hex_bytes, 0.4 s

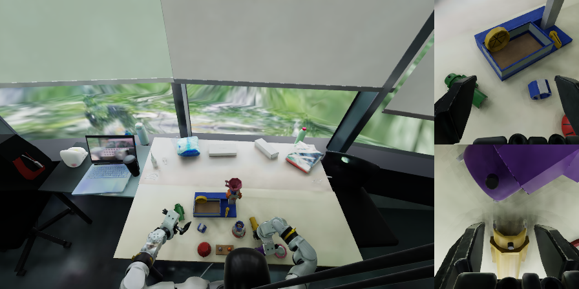R 213 1002 353, -5 98 17, -97 -1 -24, 43. L -147 856 373, 48 50 73, 84 0 -55, 69. Camera 1016, 0 71 70, 100 0 0

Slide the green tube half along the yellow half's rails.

7FA7FE7FF80B801803FFF800800800800800800266
